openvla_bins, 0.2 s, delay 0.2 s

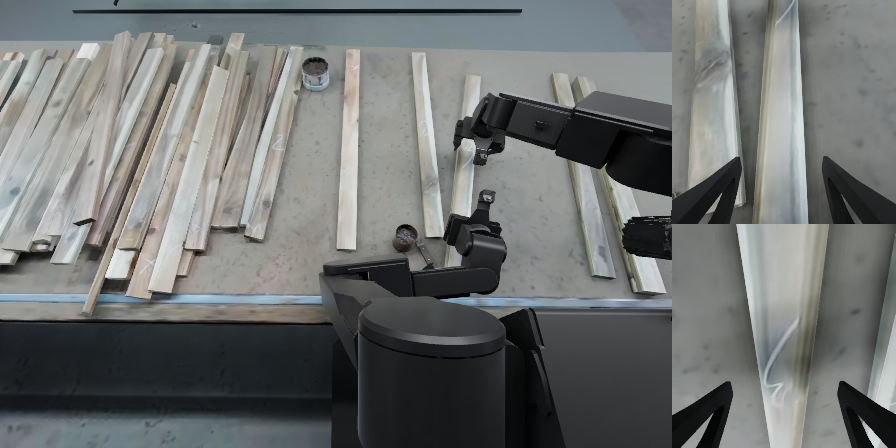R 380 -210 888, 3 35 94, -97 -22 12, 79. L 320 0 779, 18 -30 93, 97 21 -12, 63. Camera 752, -1 -45 -89

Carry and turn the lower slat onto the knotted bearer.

128 129 131 128 128 128 206 128 128 128 128 128 128 160
